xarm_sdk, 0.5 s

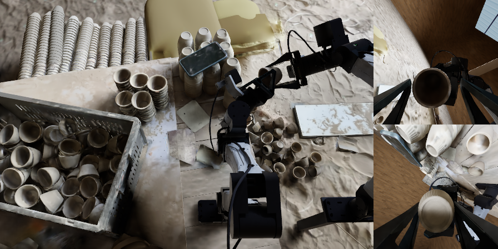R 353 80 247, -5 91 -42, -76 -30 -57, 62. L 342 110 255, 79 -59 15, -35 -24 90, 90. Camera -140 333 914, 45 1 -89, -1 -100 -2
right.set_servo_cartesian([353.4, 79.6, 246.8, -126.2, 45.3, -24.2])
right.set_gripper_position(533)
left.set_servo_cartesian([342.1, 109.9, 254.9, 80.8, -23.6, 57.0])
left.set_gripper_position(782)

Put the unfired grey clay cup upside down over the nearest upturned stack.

right.set_servo_cartesian([355.9, 86.7, 237.2, -126.4, 34.7, -20.8])
right.set_gripper_position(517)
left.set_servo_cartesian([298.2, 191.6, 249.9, 91.7, -26.2, 62.4])
left.set_gripper_position(735)
